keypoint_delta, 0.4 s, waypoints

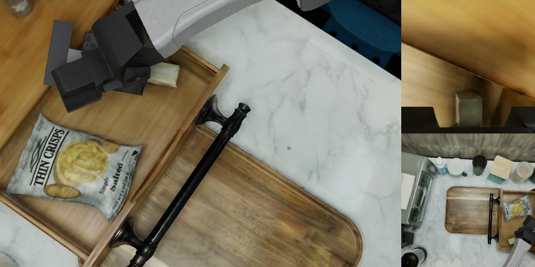R -106 919 296, -28 90 33, 19 -29 94, 27. Camera 991, 0 98 20, 100 0 0

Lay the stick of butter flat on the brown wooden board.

R509434485472489494473499484
